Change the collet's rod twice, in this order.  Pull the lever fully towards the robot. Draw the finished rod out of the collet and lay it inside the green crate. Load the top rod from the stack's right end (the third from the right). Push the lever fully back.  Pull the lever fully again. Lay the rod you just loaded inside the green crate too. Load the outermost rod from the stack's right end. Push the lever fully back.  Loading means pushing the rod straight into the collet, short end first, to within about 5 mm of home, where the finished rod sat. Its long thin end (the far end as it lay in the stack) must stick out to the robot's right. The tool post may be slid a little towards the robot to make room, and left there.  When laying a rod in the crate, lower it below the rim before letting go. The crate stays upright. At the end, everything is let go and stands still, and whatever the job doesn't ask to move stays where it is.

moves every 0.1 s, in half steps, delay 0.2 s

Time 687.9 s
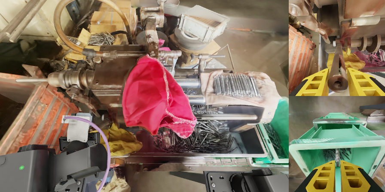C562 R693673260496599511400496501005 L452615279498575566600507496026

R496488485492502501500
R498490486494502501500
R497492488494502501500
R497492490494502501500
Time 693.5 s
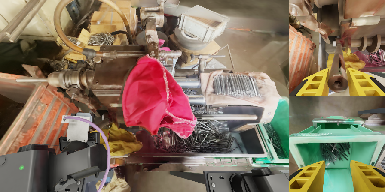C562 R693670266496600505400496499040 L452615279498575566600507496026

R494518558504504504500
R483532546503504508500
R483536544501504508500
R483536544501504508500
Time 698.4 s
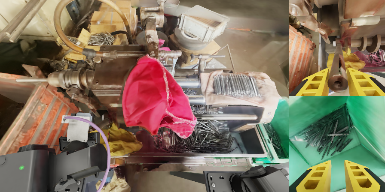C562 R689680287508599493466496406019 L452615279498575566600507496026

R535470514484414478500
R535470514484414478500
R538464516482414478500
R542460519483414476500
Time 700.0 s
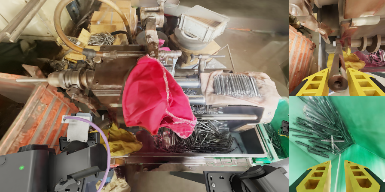C562 R690692289530595487580468449019 L452615279498575566600507496026

R541550515504494484500
R550536518506494483500
R545518515506496483500
R533506510504496486500
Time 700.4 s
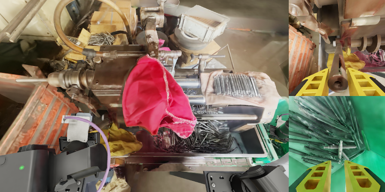C562 R690709289529595487581469451019 L452615279498575566600507496026

R525496507503496488500
R527494507503496488500
R527494507503496488500
R527494507503498488500
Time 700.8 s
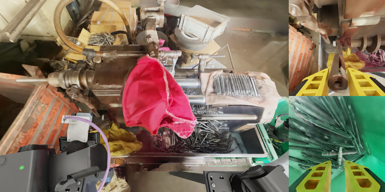C562 R691711289530595487581468451019 L452615279498575566600507496026

R527494507503498488500
R527494507503498488500
R526494505503498488500
R524496505503498490500
R522496504503498490500
R520496502501498492500
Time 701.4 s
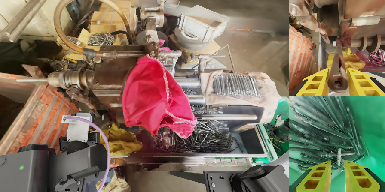C562 R692710290531594488581467451019 L452615279498575566600507496026

R518496502501498492500
R518496502501498492500
R516498502501498492500
R516498502503498492500
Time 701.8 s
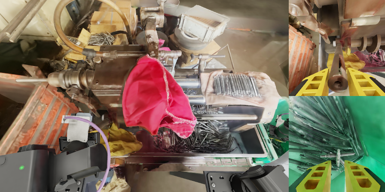C562 R692710290531594488581467451019 L452615279498575566600507496026

R516498502503498492500
R516498502503498492500
R514498502501496494500
R514498502501498494500
R510498501
R510498501
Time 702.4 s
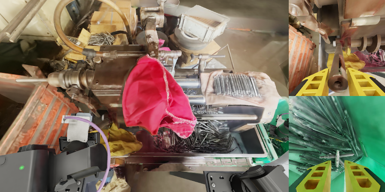C562 R693710290532594488580466451019 L452615279498575566600507496026

R510498501
R510498501
R510498501
R512498499
R510500499
R508500501
R508500501
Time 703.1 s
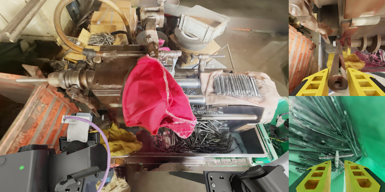C562 R693710290533594488580466451019 L452615279498575566600507496026

R508498501
R510498501
R506504501
R504510500
R502514500
R504512498
R508504501
R512498503
R513494506503498494500
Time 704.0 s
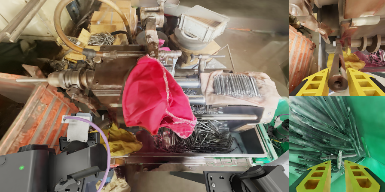C562 R692713289532594488581466451019 L452615279498575566600507496026

R514494504503498494500
R512494503
R510496503
R508496503
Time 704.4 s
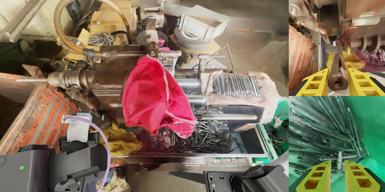C562 R692713290533594488580466451019 L452615279498575566600507496026

R508496501
R508496503
R508496503
R506496503
R508496503
R508496501
R508496501
R508496503
R506496503
R508496503
R506496503
R506496503
R506496503
R508496501
R506496501
R506496503
R504496502
R504496500
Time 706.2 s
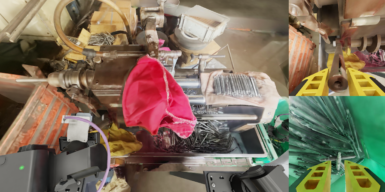C562 R693713290534593489580465452019 L452615279498575566600507496026

R504496500
R504496500
R504496502
R504496502
R502496502
R504496500
R502496500
R502498500
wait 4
R506500503
R508504505
R509508507
R509510507
R502514500
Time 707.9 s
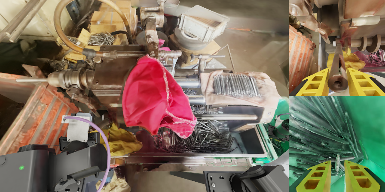C562 R695713291536593490580464452019 L452615279498575566600507496026

R496516496497500506500
R494514495497500506500
R492514495497500506500
R492512495497500506500
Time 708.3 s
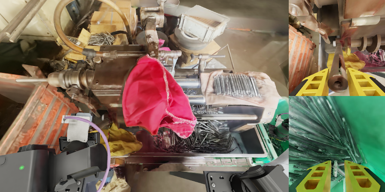C562 R696714292537592490579463452019 L452615279498575566600507496026

R494510495497500506500
R494508495
R494506495
R492506495
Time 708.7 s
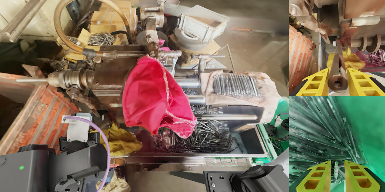C562 R697715292537593490580463452019 L452615279498575566600507496026

R492506495
R492508495
R492508495
R492508495
R492506495
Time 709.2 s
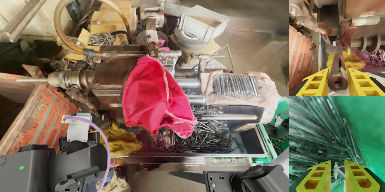C562 R697715292537593490580464452019 L452615279498575566600507496026

R492506495
R492506495
R494504495
R494504495
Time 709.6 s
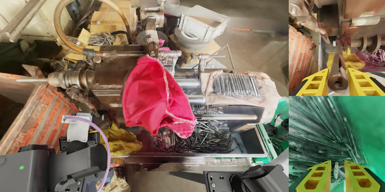C562 R696715292536593490580464452019 L452615279498575566600507496026

R494504495
R494504495
R494504495
R494504495
R494504495
R494504495
R494504497
R496504498
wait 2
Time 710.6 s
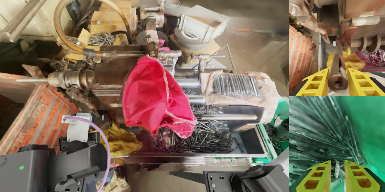C562 R696715291535593489580465452019 L452615279498575566600507496026

hold
hold
hold
hold
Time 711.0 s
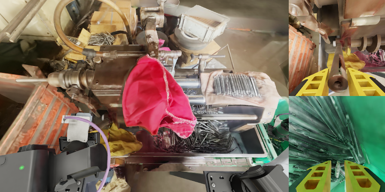C562 R696715291535593489580465452019 L452615279498575566600507496026

hold
R502502500
R504506498
R502506498
R500504498
hold
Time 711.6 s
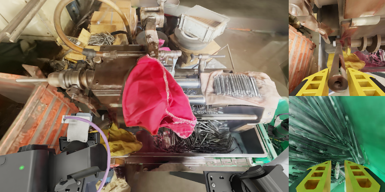C562 R696716292535593489580464452019 L452615279498575566600507496026

hold
hold
R500500502500500500493
R500500502500500500493
R500500502500500500490
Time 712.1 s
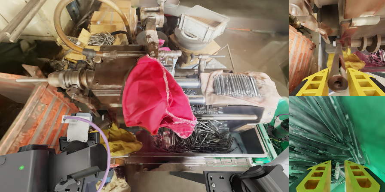C562 R696716291535593489580465452016 L452615279498575566600507496026

R498500500500500500492
R498500500500500500495
hold
hold
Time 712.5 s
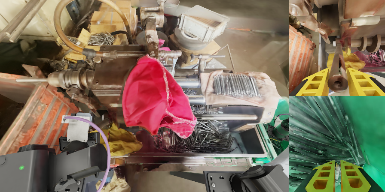C562 R696716291535593489580465452005 L452615279498575566600507496026

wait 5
R515458510502500496497
R534416520505500491497
R534400522505500491497
R545384529508500487497
R543376531507502489497
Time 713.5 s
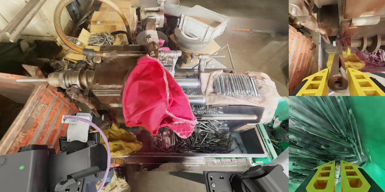C562 R693715290532594487581466453005 L452615279498575566600507496026

R529380525504502496497
R521362525504504502497
R519342528503508508497
R511326529505512513497
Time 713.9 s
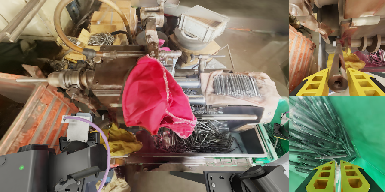C562 R697704291534593488581465452005 L452615279498575566600507496026

R513358528507510509497
R507356529507510509497
R497352530507510513497
R487338529506512519497
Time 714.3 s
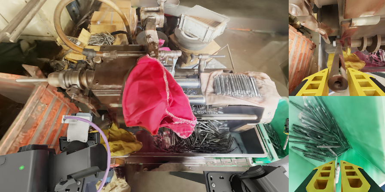C562 R698686292527595485581469450005 L452615279498575566600507496026

R495358530507510513497
R485370527506510515497
R468388521504510521497
R466412516502508518497
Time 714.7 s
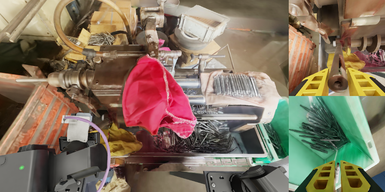C562 R697672294519597484581475446005 L452615279498575566600507496026

R472434517503506512497
R474466513503504508497
R482476514504504504497
R490482517506504501497
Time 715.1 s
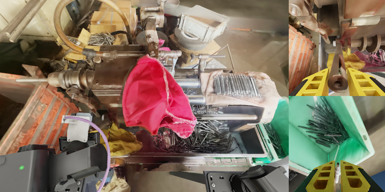C562 R694666294512598482581480444005 L452615279498575566600507496026

R492484517506504501497
R494480519506502501497
R498476520506502499497
R498476520506502499497
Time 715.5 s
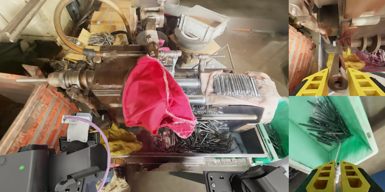C562 R693666293511598482580481444005 L452615279498575566600507496026

R498476522506502499497
R498476520506502499497
R498476520506502499497
R498476520506502499497
R498476520506502499497
R498476520506502499497
R500476518506502499497
R500476514
R505476509
